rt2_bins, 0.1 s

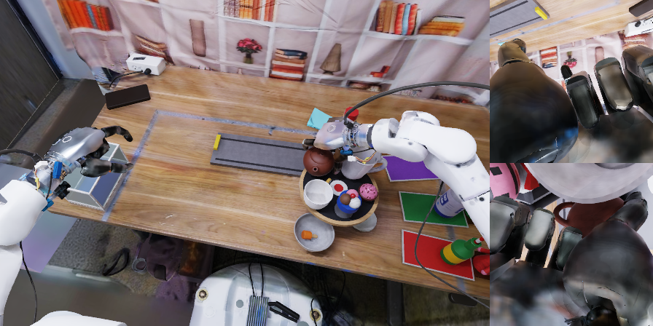R 546 -115 167, -5 5 -100, -66 -76 0, 92, tips 32 -115 241, 30 -227 240, 36 -145 142, 59 -145 137, 72 -151 118. L 403 383 271, 38 -40 -83, 91 31 27, 58, tips -50 140 227, -49 210 224, -21 160 127, 2 159 126, 18 171 111. Camera 30 28 884, 54 9 -84, 16 -99 0

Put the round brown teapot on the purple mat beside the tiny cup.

0 128 128 128 128 128 128 1 128 128 128 128 128 128 128 128 128 128 128 128 128 128 128 128 128 128 128 128 128 92 128 128 128 128 128 128 128 128 128 128 128 128 128 128 128
